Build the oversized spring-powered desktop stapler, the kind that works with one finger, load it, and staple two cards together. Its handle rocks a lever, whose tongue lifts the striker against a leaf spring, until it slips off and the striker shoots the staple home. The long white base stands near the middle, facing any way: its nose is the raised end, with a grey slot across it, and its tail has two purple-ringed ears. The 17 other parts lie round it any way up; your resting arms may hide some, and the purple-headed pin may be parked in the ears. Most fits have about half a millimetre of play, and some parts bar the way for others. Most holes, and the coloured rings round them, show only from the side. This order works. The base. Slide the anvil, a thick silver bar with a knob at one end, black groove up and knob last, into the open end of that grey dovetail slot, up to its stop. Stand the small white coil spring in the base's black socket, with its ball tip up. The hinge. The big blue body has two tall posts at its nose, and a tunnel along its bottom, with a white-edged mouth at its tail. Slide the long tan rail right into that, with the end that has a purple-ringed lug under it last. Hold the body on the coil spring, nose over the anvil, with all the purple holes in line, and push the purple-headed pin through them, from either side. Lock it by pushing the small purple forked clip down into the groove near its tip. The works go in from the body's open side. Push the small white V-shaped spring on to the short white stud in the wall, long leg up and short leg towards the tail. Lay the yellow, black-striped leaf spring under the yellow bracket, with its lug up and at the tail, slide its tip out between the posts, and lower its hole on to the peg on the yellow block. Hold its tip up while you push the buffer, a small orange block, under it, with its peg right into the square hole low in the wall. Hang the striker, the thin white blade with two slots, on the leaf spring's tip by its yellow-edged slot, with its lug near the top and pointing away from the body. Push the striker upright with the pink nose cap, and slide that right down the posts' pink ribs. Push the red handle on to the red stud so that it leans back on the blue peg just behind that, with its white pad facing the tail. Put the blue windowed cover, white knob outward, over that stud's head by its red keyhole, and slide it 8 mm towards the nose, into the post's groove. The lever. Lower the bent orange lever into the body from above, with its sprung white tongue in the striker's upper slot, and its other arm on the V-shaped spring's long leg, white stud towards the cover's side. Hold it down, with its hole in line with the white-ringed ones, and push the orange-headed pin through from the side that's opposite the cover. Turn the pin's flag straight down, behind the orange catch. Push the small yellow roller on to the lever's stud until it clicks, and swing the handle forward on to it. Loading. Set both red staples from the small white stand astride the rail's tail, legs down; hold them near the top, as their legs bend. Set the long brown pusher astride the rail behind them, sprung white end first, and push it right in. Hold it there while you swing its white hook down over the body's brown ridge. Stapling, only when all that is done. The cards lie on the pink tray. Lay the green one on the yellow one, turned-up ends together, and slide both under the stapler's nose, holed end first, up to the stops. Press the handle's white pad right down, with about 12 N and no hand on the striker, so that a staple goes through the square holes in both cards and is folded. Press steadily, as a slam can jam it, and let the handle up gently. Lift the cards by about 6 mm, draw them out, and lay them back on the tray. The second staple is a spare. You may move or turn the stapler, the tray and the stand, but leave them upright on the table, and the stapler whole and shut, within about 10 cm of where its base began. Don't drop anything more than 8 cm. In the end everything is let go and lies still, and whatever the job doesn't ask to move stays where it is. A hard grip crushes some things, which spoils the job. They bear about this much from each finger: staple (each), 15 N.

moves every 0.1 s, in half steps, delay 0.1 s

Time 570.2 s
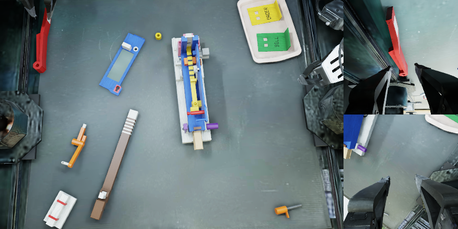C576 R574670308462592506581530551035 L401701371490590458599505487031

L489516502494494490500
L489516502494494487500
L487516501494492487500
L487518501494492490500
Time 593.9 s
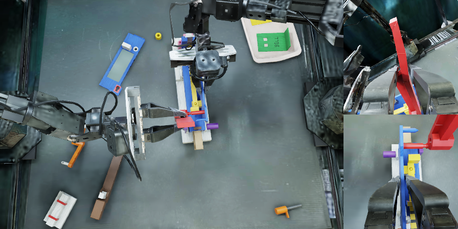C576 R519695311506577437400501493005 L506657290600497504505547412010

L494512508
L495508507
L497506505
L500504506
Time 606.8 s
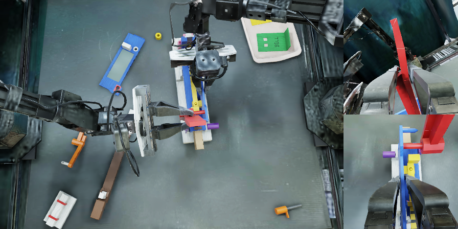C576 R519695311506577437400502493005 L511658291597475495508549413010

L492494497502502493491
L492496497503502495491
L495496497
L496498496
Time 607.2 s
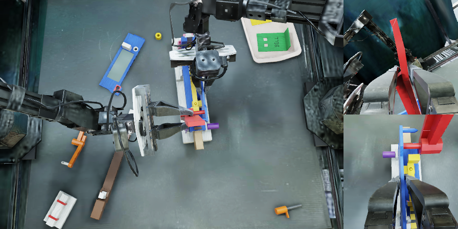C576 R519695311506577437400502493005 L510658291596473494509549413010

L496496498
L495498497
L496500498
L496496498
L496498498
L496498498
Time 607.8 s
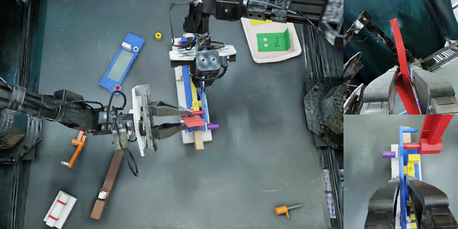C576 R519695311506577437400502493005 L510658291596473494509549413010

hold
L499496499
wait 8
L500500497501502499491
L504500499
L508498500
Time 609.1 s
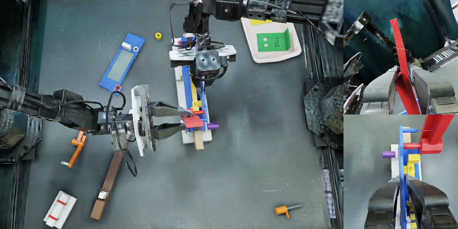C576 R519695311506577437400502493005 L510658291596473493508550414010

L511500501
L514500504
L515498502
L517498501
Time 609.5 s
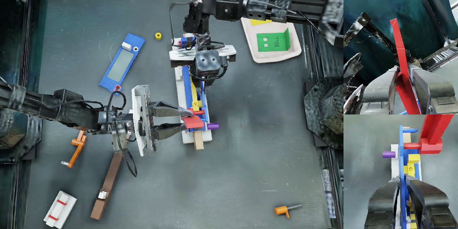C576 R519695311506577437400502493005 L510658290596473493508550414010

L517500504
L513500502
L510500502
L510498499
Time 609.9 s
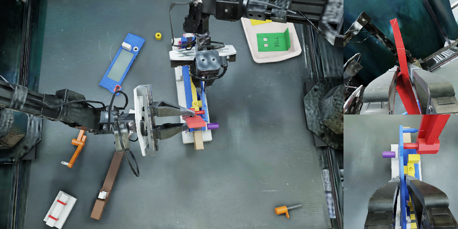C576 R519695311506577437400502493005 L511658291596473493508550414010

L508498500
L510500502
L507498502
L504498502
hold
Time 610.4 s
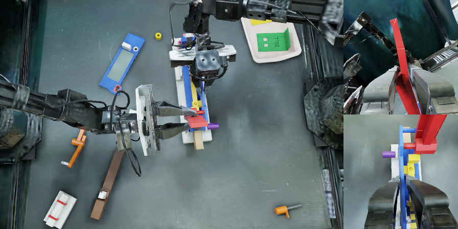C576 R519695311506577437400502493005 L512658291596472493508550414010

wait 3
L503498500
L507500499
L508500500
L510500499
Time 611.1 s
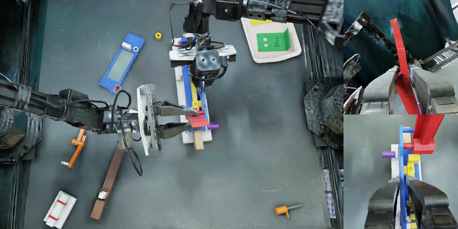C576 R519695311506577437400502493005 L513658291596472493508550414010

L511500501
L513500499
L511500501
L510502499
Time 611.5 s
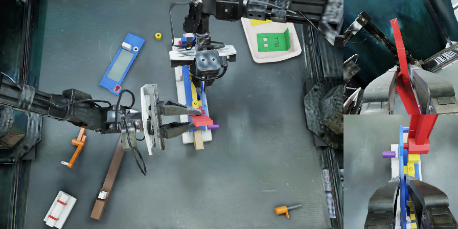C576 R519695311506577437400502493005 L515658291596472493508550414010

L510500499
L508500500
L507500499
hold
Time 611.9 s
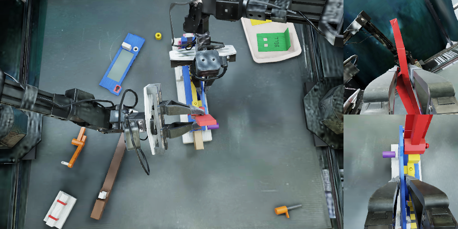C576 R519695311506577437400502493005 L516658291596472493508550414010

hold
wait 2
L499502493506502500491
L499504484511502501491
L501504489510500502491
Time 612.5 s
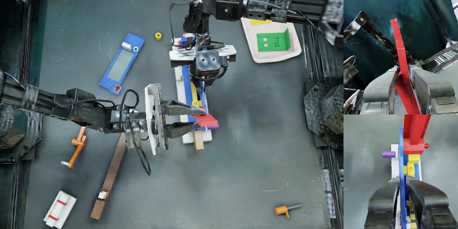C576 R519695311506577437400502493005 L517658291596472492508552415010

L501506486510500502491
L499504484513502502491
L500508482515502502491
L500506482515500502491
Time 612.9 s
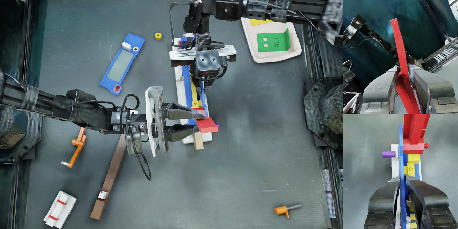C576 R519695311506577437400502493005 L517658288596474489507558419010

L499506487510500502491
L500504492
L499502493
L499500493
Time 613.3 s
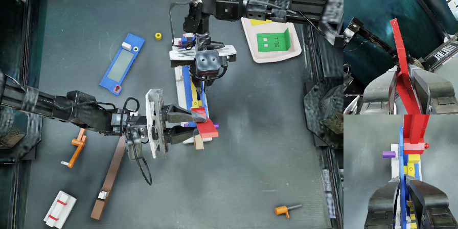C576 R519695311506577437400502493005 L517659288596475489507561421010

L499502493
L499502493
L498502494
L498502494
L499502496
L499500496
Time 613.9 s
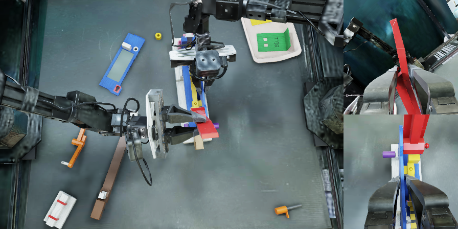C576 R519695311506577437400502493005 L517659287596475489507561421010

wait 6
R499500499500500500515 L499500499500500500525
R499500499500500500515 L499500499500500500525
R500500500500500500512 L499500499499502499518
hold
R501486516 L479494500
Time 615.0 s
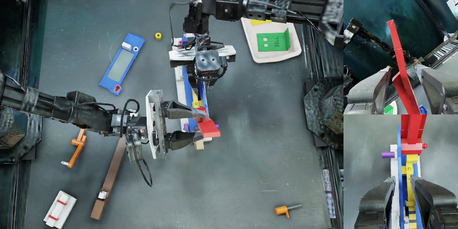C576 R519694311505577437400501493018 L517659287596475488506562422033

R498472528 L458492498
R505454544507506496500 L444478494499498499500
R511446554513510494500 L440466492
R508456542512508495500 L458474492
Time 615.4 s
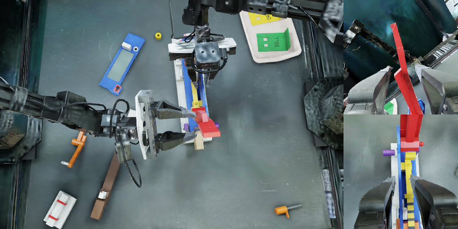C576 R519688316506579439400503495018 L509657286596475489507562422033

R520464525514510495500 L460462498501496499500
R530470513519514494500 L455450500503494497500
R541468509522516494500 L448436498503494497500
R532480506514510495500 L463454498
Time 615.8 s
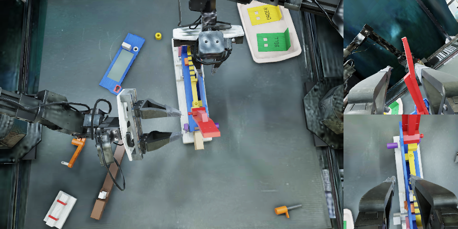C576 R523682320503584446400506503018 L502648285596474491510563423033

R537486502514512495500 L465456509501494501500
R544486498516516494500 L463450522504492504500
R553484496522518494500 L458436524504492504500
R539488495514512495500 L469456519501494504500
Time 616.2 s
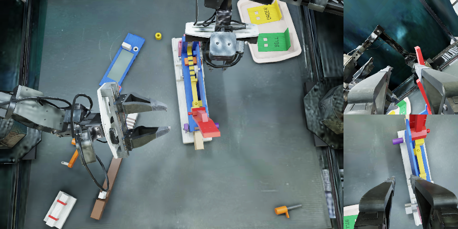C576 R529678321500589455401507513018 L495638287597475494512565425033

R549490491516514497500 L481462533502492511500
R563490489520520495500 L490460546505490517500
R556490488519518497500 L494458548505490514500
R560492484518520500500 L506458561507488517500
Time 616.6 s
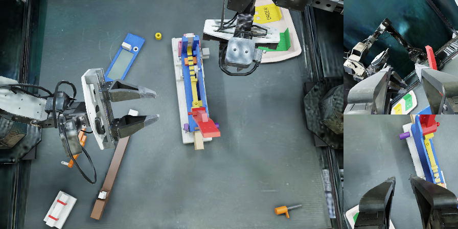C576 R538673319496593464403505524018 L492632293598483497510567427033

R572494484521526500500 L516468569508488525500
R557496489517520501500 L515472559507488520500
R560498486515520502500 L518484565507488523500
R568500483517526504500 L520492571507486529500
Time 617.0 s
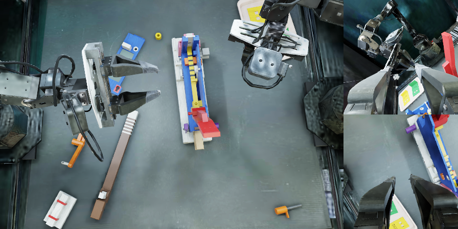C576 R548670317489596475407499537018 L494629301600497502503572430033

R555502486513520502500 L518494565506488524500
R556504485514520504500 L515502567504486526500
R565504485515526505500 L516514572505486533500
R552506486510520505500 L516512560504488526500
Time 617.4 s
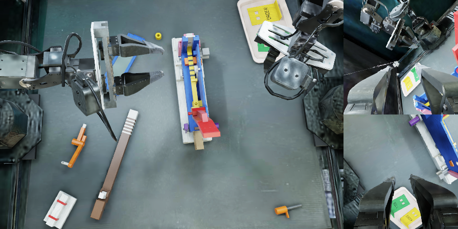C576 R559668314481597486415490551018 L496629312599514509495575434033

R550508487509520508500 L512520567503486527500
R556510488511526509500 L509526570504484531500
R543512488508520506500 L508522560504486526500
R539518489507520507500 L503524567504486529500
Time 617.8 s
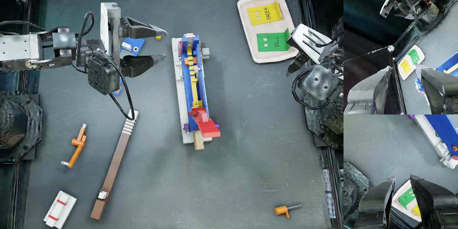C576 R568666311471595495423480561018 L497633322594531516487574434033

R543520491506526510500 L502530571502486533500
R533520492505520509500 L501528561500488527500
R517526495504516507500 L495530563498486528500
R507534499504518507500 L492536566498486531500
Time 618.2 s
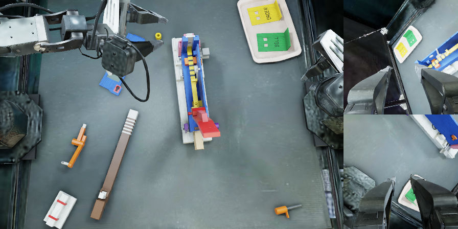C576 R575667309462592501435472570018 L496638331586546522478572434033

R503530500504514504500 L494530556499486525500
R499524501503506500500 L488532559497486527500
R497518505 L485538561497486532500
R495516507503502495500 L488532553499488525500
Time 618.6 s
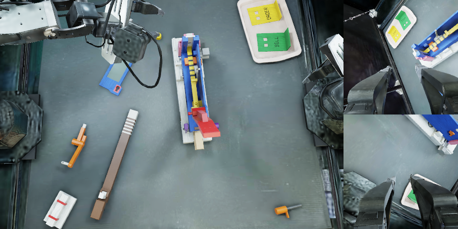C576 R575669308457590504440468573018 L494645339574562527470566431033

R495518507502502493500 L481534554497488527500
R496516504502502493500 L477540555495486531500
R497514503500500494500 L482532546496488525500
R497508503 L476536548496488528500
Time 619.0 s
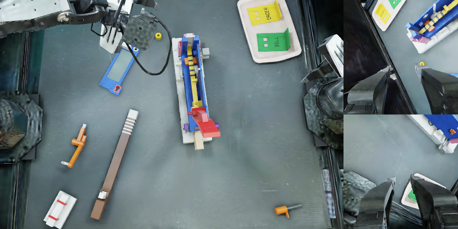C576 R575670309459591505440469574018 L490653347560574530464559428033

R499504501 L473542551494486532500
L479536543494488524500
L473536542494488527500
L466544543491486532500
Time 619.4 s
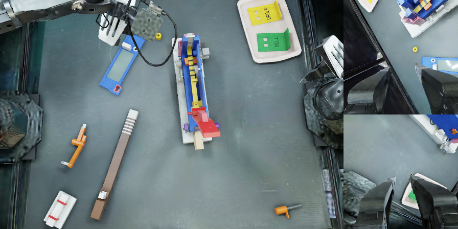C576 R575671309459591504439470573018 L486660353545584530459549423033

L474532537494490524500
L470540535494488527500
L467546535491488532500
L458560534488486540500
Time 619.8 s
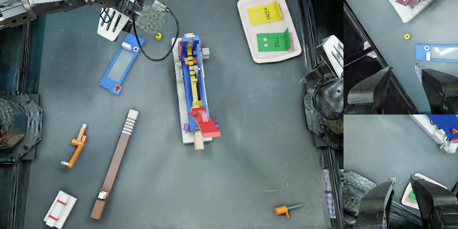C576 R575671309459591504439470574018 L480669357527592527455537418033

L453564534486486542500
L453568528488486540500
L458570522486488539500
L472550517490490528500
